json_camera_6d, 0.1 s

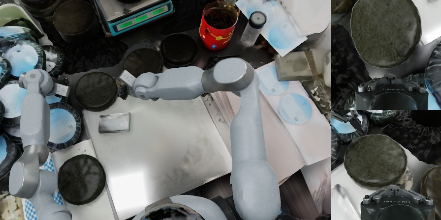R -213 -90 1308, -49 -2 87, 51 -81 27, 0. L -436 -104 1314, 8 -4 100, -29 95 6, 0. Camera 1277, 0 -32 -95
{"right": {"position": [-0.213, -0.090, 1.308], "rotation": [-0.701, -0.582, -0.412, 0.515, -0.813, 0.273], "gripper": 0.000}, "left": {"position": [-0.436, -0.104, 1.314], "rotation": [0.953, 0.298, -0.063, -0.294, 0.954, 0.062], "gripper": 0.000}}

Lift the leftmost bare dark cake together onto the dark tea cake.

{"right": {"position": [-0.213, -0.087, 1.315], "rotation": [-0.702, -0.582, -0.410, 0.514, -0.813, 0.274], "gripper": 0.000}, "left": {"position": [-0.434, -0.100, 1.322], "rotation": [0.952, 0.299, -0.065, -0.295, 0.954, 0.059], "gripper": 0.000}}
